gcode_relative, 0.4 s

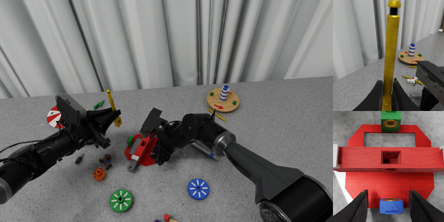R 397 -42 30, 23 45 -86, 89 -46 0, 42. L 421 71 184, 66 -74 -12, -75 -66 -1, 8. Camera 2 -30 654, 66 -7 -75, -10 -99 0

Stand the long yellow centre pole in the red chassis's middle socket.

T1 G91 G1 X-10.9 Y-16.8 Z37.1 A0.1 B-0.1 C0.0 S42.7
T2 G91 G1 X0.6 Y-22.9 Z-15.0 A-0.8 B0.0 C1.6 S0.0
